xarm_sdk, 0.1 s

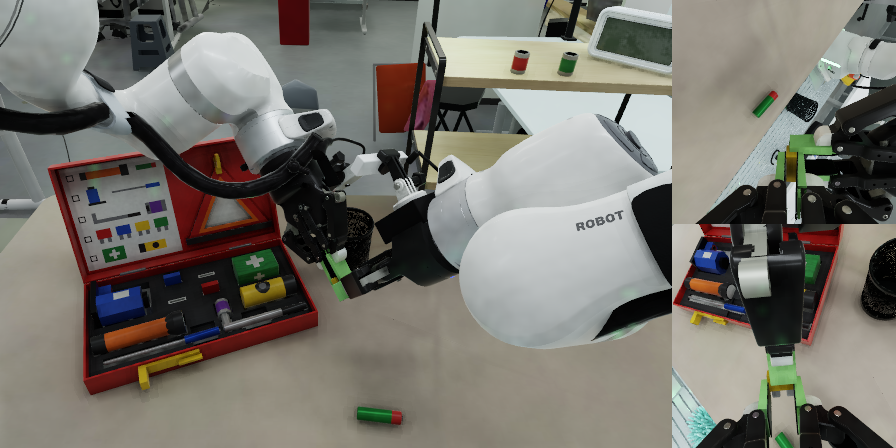R 337 -15 152, 31 57 -76, 70 -68 -23, 25. L 355 3 162, -65 -45 -61, -31 -58 76, 8. Camera -83 26 582, 79 -4 -61, -2 -100 3
right.set_servo_cartesian([337.1, -14.6, 152.2, -163.0, -37.4, 35.4])
right.set_gripper_position(261)
left.set_servo_cartesian([355.1, 3.0, 162.3, 129.0, 13.5, -44.4])
left.set_gripper_position(87)

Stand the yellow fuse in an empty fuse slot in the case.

right.set_servo_cartesian([335.7, -14.4, 153.5, -163.0, -37.4, 35.3])
right.set_gripper_position(371)
left.set_servo_cartesian([355.5, 2.2, 162.4, 129.4, 13.1, -44.2])
left.set_gripper_position(0)
